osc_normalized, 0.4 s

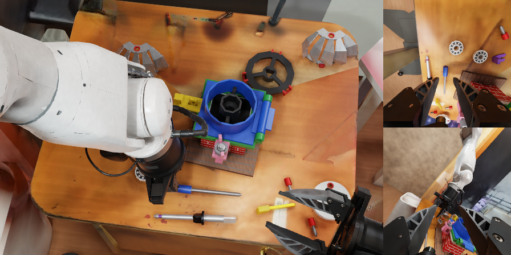R 277 -115 178, 37 93 7, 69 -33 64, 51. L 369 37 68, -3 -21 -98, 100 -8 -1, 32. Camera 95 19 924, 39 -1 -92, -2 -100 0

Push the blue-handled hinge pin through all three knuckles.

[0.000, 0.000, 0.000, 0.000, 0.000, 0.000, -0.24, -0.009, 0.009, -0.035, 0.000, 0.005, -0.028, 0.22]
